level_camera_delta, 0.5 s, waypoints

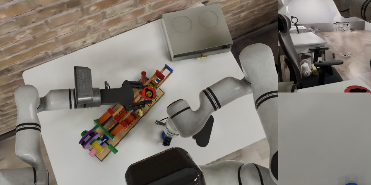R 104 967 115, 0 100 -2, -32 -2 -95, 46. L 20 763 210, 96 24 12, 12 2 -99, 38. Camera 990, 0 96 27, 100 0 0

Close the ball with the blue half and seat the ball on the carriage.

R499500500500500500454 L500500500500500500462
